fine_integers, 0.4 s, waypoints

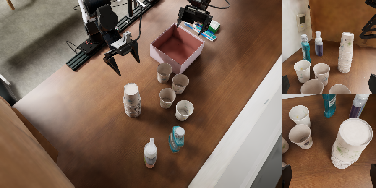R 339 -356 232, 74 -14 -66, -18 -98 2, 86. L 407 -69 250, 25 -97 -1, -97 -25 2, 91. Camera 665 -661 871, -30 35 -89, 76 65 0
33883,-35618,23162,27751,-2376,12478,8590,40698,-6894,24995,14103,-10694,13690,9105

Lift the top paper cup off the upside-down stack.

34025,-39388,24682,26828,-3182,13653,8556,40708,-6897,25002,14100,-10702,13697,9150
